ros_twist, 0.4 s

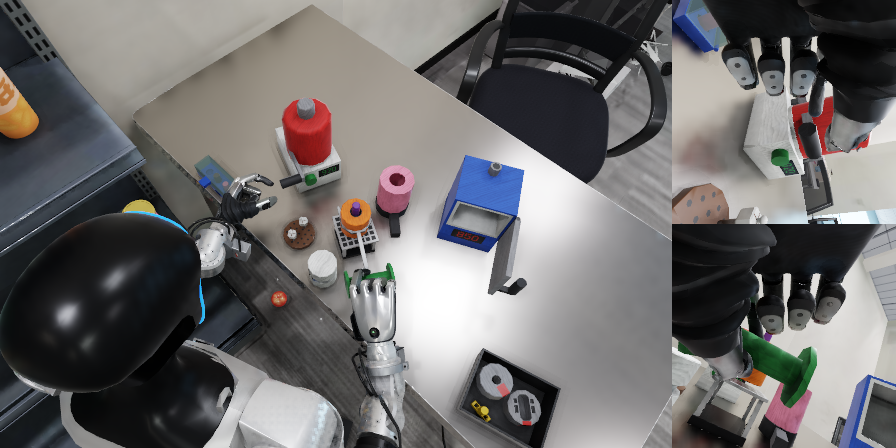R 250 -168 84, 70 34 -63, -55 -30 -78, 20, tips 14 -88 135, 13 -122 135, 15 -88 86, 26 -92 78, 38 -100 70. L 360 44 103, 54 -84 3, 83 53 -16, 30, tips 5 83 131, 5 129 131, 11 95 81, 26 99 78, 41 102 69. Camera 1 -184 781, 43 13 -89, 28 -96 0

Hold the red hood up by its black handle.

right_twist: {linear: {x: 0.000, y: 0.000, z: 0.000}, angular: {x: 0.00, y: 0.00, z: 0.00}}
right_gripper: {position: 0.000}
right_thumb: {thumb_x: 0.000, thumb_y: 0.000, thumb_z: 0.000}
right_index: {index_x: 0.000, index_y: 0.000, index_z: 0.000}
right_middle: {middle_x: 0.000, middle_y: 0.000, middle_z: 0.000}
right_ring: {ring_x: 0.000, ring_y: 0.000, ring_z: 0.000}
right_little: {little_x: 0.000, little_y: 0.000, little_z: 0.000}
left_twist: {linear: {x: 0.036, y: 0.002, z: -0.022}, angular: {x: 0.00, y: 0.07, z: 0.22}}
left_gripper: {position: 0.034}
left_thumb: {thumb_x: 0.000, thumb_y: 0.000, thumb_z: 0.000}
left_index: {index_x: 0.000, index_y: 0.000, index_z: 0.000}
left_middle: {middle_x: 0.000, middle_y: 0.000, middle_z: 0.000}
left_ring: {ring_x: 0.000, ring_y: 0.000, ring_z: 0.000}
left_little: {little_x: 0.000, little_y: 0.000, little_z: 0.000}
